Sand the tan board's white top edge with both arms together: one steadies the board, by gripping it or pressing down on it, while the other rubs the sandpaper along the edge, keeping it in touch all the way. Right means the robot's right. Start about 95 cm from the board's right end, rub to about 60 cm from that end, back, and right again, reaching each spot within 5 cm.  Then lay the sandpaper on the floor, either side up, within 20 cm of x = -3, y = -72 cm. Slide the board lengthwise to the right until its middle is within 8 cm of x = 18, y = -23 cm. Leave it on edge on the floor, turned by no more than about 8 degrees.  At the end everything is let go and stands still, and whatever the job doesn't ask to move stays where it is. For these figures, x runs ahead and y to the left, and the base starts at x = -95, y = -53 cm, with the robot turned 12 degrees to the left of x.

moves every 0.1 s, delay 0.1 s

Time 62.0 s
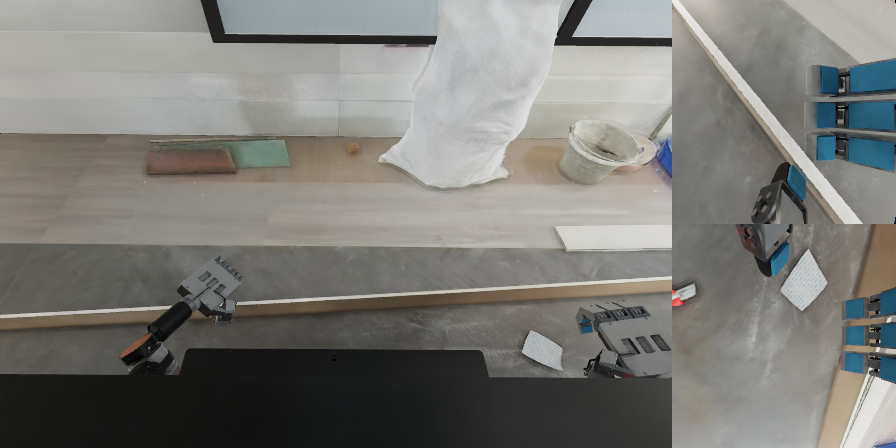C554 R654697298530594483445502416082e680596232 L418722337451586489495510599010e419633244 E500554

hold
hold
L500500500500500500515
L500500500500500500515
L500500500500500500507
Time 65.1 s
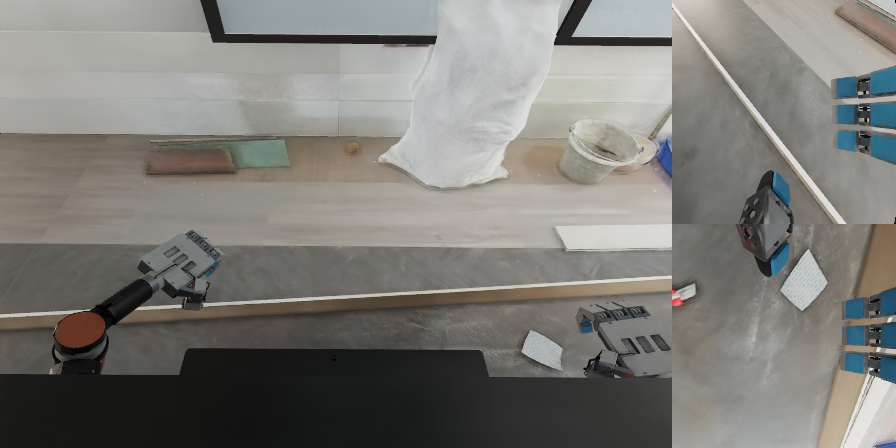C554 R654697298530594483445502416082e680596233 L412688335451586489495509599071e407637229 E500554

hold
hold
hold
hold
hold
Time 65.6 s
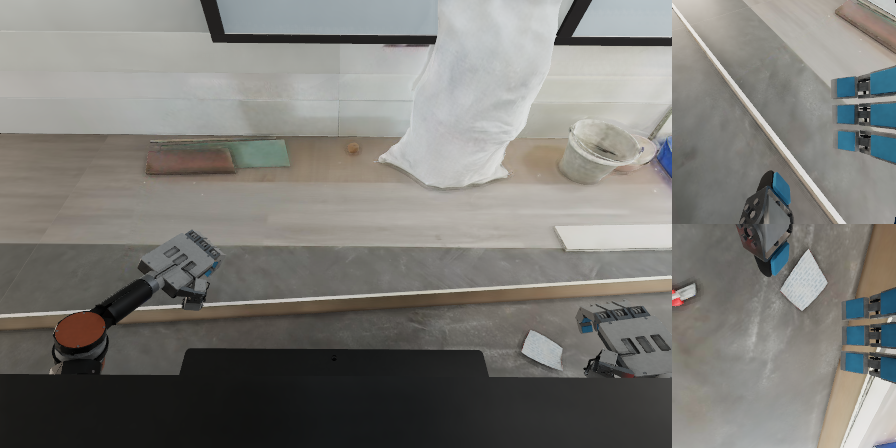C554 R654697298530594483445502416082e680596233 L412688335451586489495509599072e407637229 E500554

done
